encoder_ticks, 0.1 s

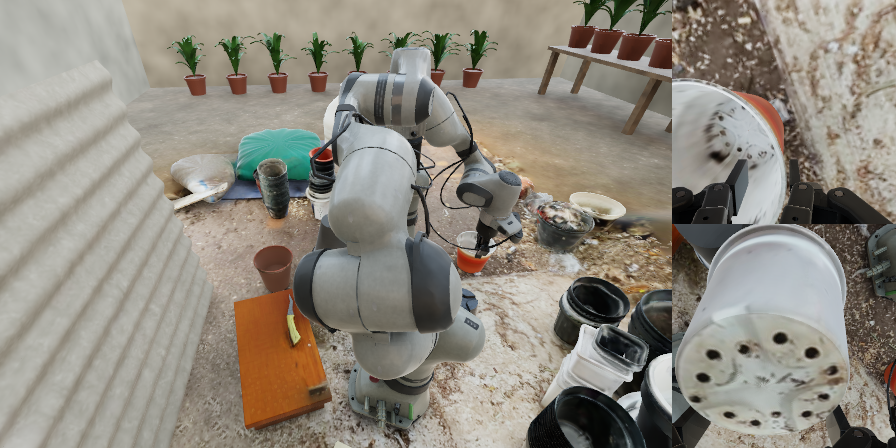R joints 64 -51 22 -130 14 83 -73, -51 -48 475, 6 3 -100, 46 89 6, 86. L joints 11 -25 -53 -165 -21 142 -15, 279 175 118, 2 14 -99, -12 -98 -15, 34. Camera -121 -803 932, -11 79 -60, 99 14 0
2775,1465,2300,573,2208,2988,1216,86,2170,1760,1447,172,1815,3665,1874,34

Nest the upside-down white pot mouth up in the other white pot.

2754,1452,2245,532,2222,3028,1199,74,2140,1729,1491,170,1788,3636,1908,35
